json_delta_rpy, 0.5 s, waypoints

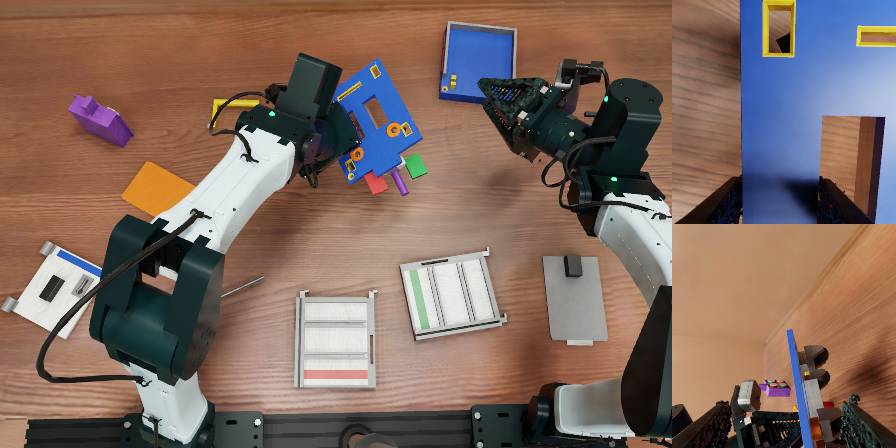R 431 -176 218, 69 67 -25, -2 -33 -94, 49. L 420 28 113, 38 -35 -85, 34 -81 49, 31. Camera 18 46 899, 33 -1 -95, -3 -100 0

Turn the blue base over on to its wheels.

{"right": {"position": {"x": 0.1, "y": 0.0, "z": 0.1}, "rotation": {"roll": 0.1, "pitch": 0.1, "yaw": 0.5}}, "left": {"position": {"x": 13.8, "y": 15.5, "z": -16.3}, "rotation": {"roll": 22.6, "pitch": 5.4, "yaw": -7.4}, "grip": 0.23}}
